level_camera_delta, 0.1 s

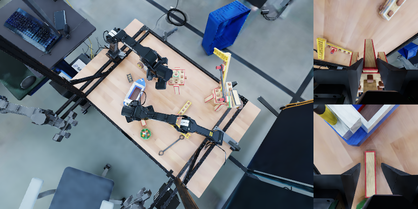R -118 1065 202, -9 97 24, 94 0 34, 49. L 58 899 396, 43 90 5, 8 -9 99, 31. Camera 1109, 0 97 24, 100 0 0

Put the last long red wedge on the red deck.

R498521505500500500500 L500500500500500500469
